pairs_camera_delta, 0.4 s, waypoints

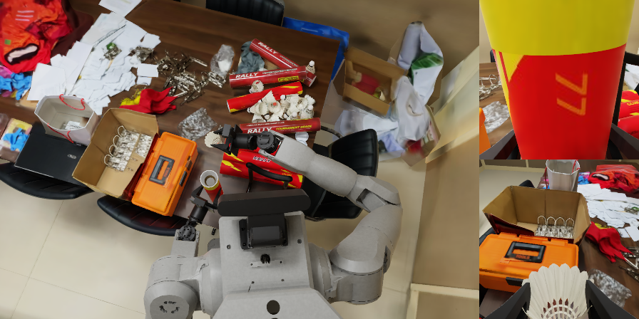R -91 -76 1241, -91 -9 41, 21 -94 26, 47. L -112 113 1355, 43 -85 30, 90 41 -14, 67. Camera 1575, -1 -30 -95

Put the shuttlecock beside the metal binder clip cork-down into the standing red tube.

R: position x=-15 y=+100 z=-90 rotation rx=-4.7 ry=-14.0 rz=+0.3 grip=-1 | L: position x=+0 y=+0 z=+0 grip=-7
